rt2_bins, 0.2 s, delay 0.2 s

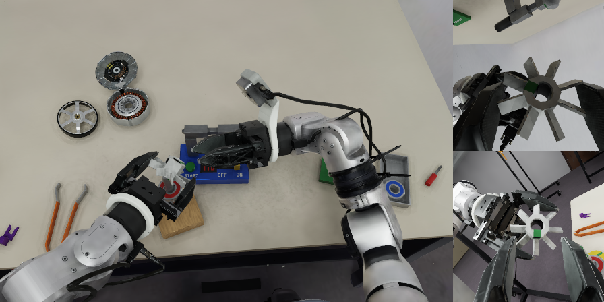R 312 1 241, -2 100 8, 80 7 -60, 41. L 303 48 232, 71 -56 -42, 69 68 27, 61. Camera 60 31 687, 48 -12 -87, -25 -97 0

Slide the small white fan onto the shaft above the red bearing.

0 128 128 128 128 128 128 124 128 128 128 128 128 128 195
